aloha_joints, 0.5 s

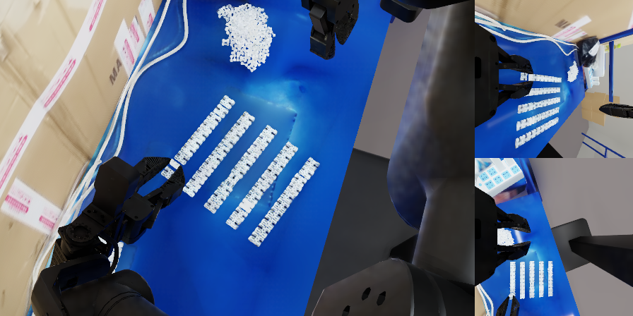R joints -14 -74 64 -137 44 -7 70, 127 -213 151, -17 5 -98, 32 95 0, 25. L joints -24 16 -38 -41 -13 -30 -65, 322 20 21, -21 -77 -60, -97 25 0, 19. Camera 131 246 987, 9 -27 -96, -95 -32 0
[-0.419, 0.287, -0.666, -0.720, -0.226, -0.527, -1.141, 0.20, -0.251, -1.290, 1.112, -2.387, 0.776, -0.125, 1.230, 0.26]

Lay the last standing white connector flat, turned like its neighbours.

[-0.306, 0.405, -0.691, -1.207, -0.284, -0.144, -1.150, 0.16, -0.251, -1.290, 1.112, -2.387, 0.776, -0.125, 1.230, 0.27]
